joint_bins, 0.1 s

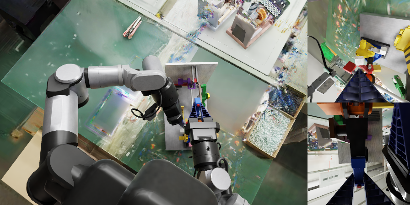R joints -35 -48 62 -132 -156 -50 -18, 410 20 263, 78 53 -33, -56 83 0, 20. L joints -58 52 -54 -93 -76 -66 97, 336 27 167, -22 -57 -79, 70 48 -54, 0. Camera 118 25 1130, 24 15 -96, 53 -85 0

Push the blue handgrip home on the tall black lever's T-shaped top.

128 128 128 128 128 128 128 0 128 126 127 130 127 128 129 0
